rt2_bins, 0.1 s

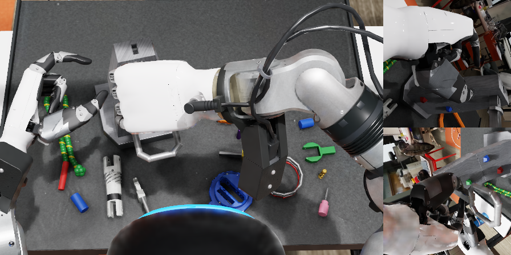R 321 50 238, 47 16 -87, -26 97 3, 13, tips 5 87 180, -5 117 177, -14 82 116, -32 84 115, -51 89 116. L 367 125 228, 47 -88 1, -87 -46 -18, 42, tips -2 -67 185, -12 -128 180, -21 -81 116, -38 -83 114, -56 -87 113. Camera 2 17 861, 42 -3 -91, -1 -100 3

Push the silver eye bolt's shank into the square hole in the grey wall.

0 130 128 128 128 128 128 255 128 128 128 128 128 128 128 128 128 128 128 128 128 128 128 128 128 128 128 128 128 149 128 128 128 128 128 128 128 128 128 128 128 128 128 128 128
